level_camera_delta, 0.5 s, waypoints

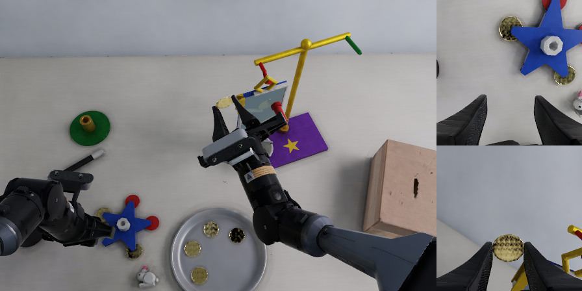R 9 597 392, -35 -2 94, 86 -41 31, 32. L -276 768 208, 0 100 1, 99 1 -14, 48. Camera 862, -1 88 47, 100 1 0

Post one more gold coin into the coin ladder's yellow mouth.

R501494502501500501489 L500500500500500500501
